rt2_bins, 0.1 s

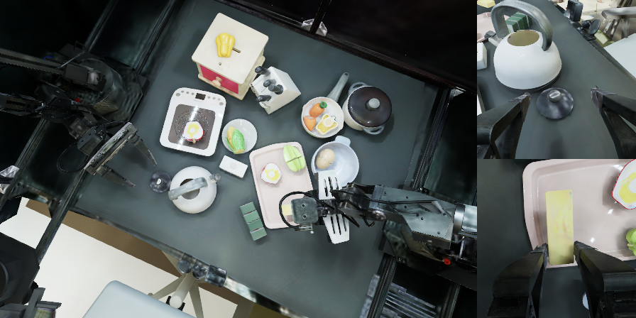R -67 -158 67, -19 31 -93, 85 52 -1, 27. L -156 258 61, -31 -91 -28, -95 32 0, 66. Camera -120 8 721, 14 6 -99, 40 -92 0

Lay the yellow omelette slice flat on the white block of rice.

0 130 139 130 128 128 118 165 128 128 128 128 128 128 1
